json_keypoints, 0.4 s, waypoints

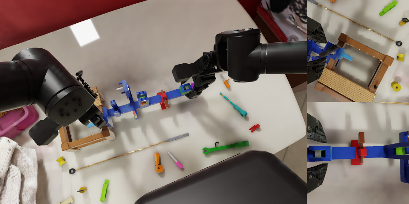R 378 -176 94, 2 29 -96, 100 -3 1, 43. L 352 161 218, 0 0 -100, 91 42 0, 32. Camera 168 29 942, 23 -8 -97, -33 -94 0
{"right": {"points": [375.1, -210.5, 208.8, 346.0, -174.7, 93.7, 409.0, -176.7, 94.4]}, "left": {"points": [352.5, 160.8, 338.1, 376.0, 171.7, 218.1, 328.6, 149.6, 218.2]}}

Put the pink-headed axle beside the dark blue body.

{"right": {"points": [376.9, -222.1, 259.7, 346.7, -186.4, 144.7, 410.4, -188.5, 144.9]}, "left": {"points": [352.7, 160.7, 338.1, 375.8, 171.6, 218.1, 328.9, 149.7, 218.2]}}
